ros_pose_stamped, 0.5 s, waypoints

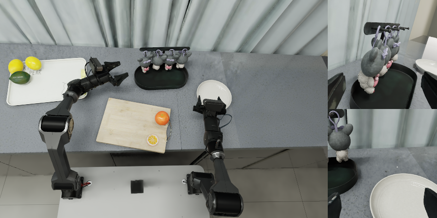R 338 -323 153, 96 -13 -24, -12 -99 6, 80. L 489 80 146, 50 -86 1, -85 -49 19, 80. Camera -122 -1 984, 43 -12 -89, -4 -99 12
right_pose: {position: {x: 0.3378, y: -0.3226, z: 0.1528}, orientation: {x: 0.787, y: -0.028, z: 0.614, w: 0.058}}
right_gripper: {position: 0.0797}
left_pose: {position: {x: 0.4895, y: 0.0799, z: 0.1462}, orientation: {x: 0.641, y: -0.289, z: 0.580, w: 0.412}}
left_gripper: {position: 0.0796}

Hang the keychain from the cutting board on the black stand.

right_pose: {position: {x: 0.3378, y: -0.3226, z: 0.1529}, orientation: {x: 0.787, y: -0.028, z: 0.614, w: 0.058}}
right_gripper: {position: 0.0804}
left_pose: {position: {x: 0.4877, y: 0.0782, z: 0.1436}, orientation: {x: 0.639, y: -0.288, z: 0.576, w: 0.421}}
left_gripper: {position: 0.0803}
